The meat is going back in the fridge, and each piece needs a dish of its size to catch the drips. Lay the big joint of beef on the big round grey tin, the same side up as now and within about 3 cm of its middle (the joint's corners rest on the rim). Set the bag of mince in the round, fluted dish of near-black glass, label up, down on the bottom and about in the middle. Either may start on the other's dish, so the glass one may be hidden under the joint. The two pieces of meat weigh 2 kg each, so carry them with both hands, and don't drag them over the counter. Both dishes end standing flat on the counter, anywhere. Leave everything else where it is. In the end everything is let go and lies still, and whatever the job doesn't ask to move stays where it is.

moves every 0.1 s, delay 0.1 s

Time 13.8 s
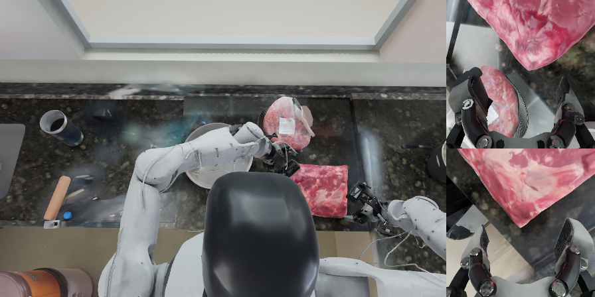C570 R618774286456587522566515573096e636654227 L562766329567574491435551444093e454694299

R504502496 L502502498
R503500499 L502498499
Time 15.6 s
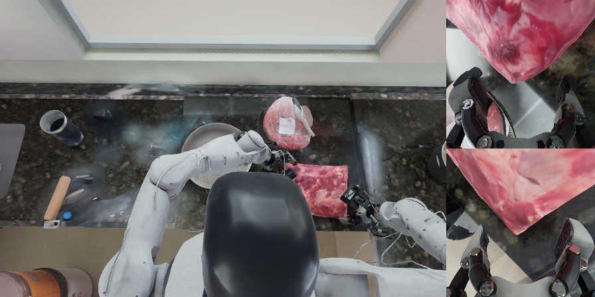C570 R618787286457588520567517572096e640665229 L564782328566574489433552447093e461701297

R496506505 L505510497
R495504507 L506506497
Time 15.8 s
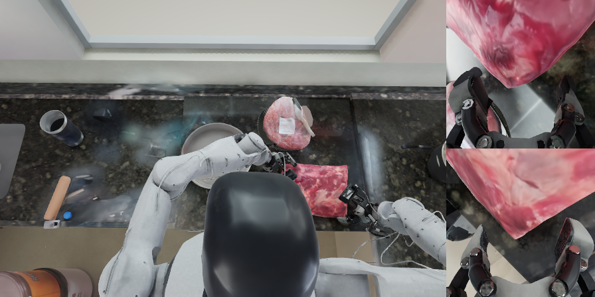C570 R617788287457588520567517572096e641667230 L564784327566574489433552447093e462703296

R494501507 L506502496
R493500505501500501500 L506500496499500499500
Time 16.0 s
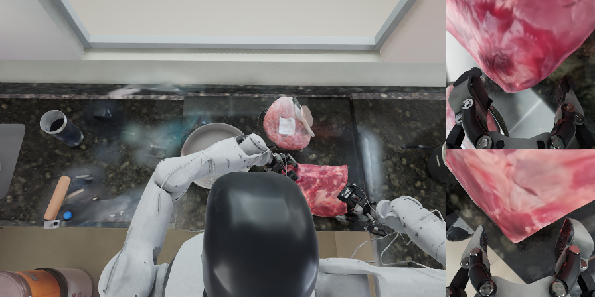C570 R616789288457588520567517572096e641668230 L566785326566574489433552447093e463703296

R493499503 L506499495
R492499503501499502500 L507498494499501498500
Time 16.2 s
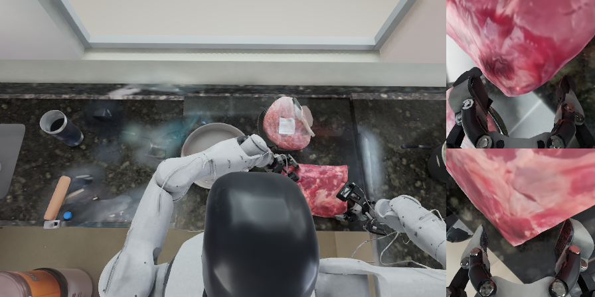C570 R615789289457588520567517572096e641669230 L567785326566574489433552447093e464704295

R492498503 L507498494
R492498504501500502500 L507498495499500499500
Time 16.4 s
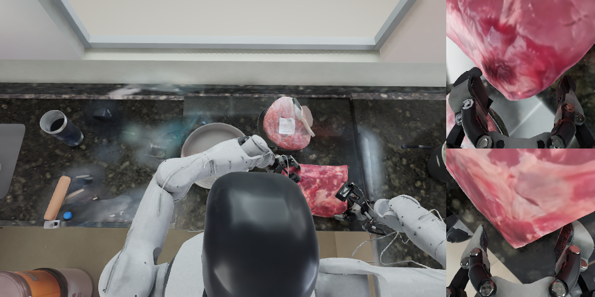C570 R615789289456588520567517573096e641669230 L568785324567573488433552447093e464704295

R493498503501500502495 L504499497499500499495
R494498503501500502495 L503499497499500499495
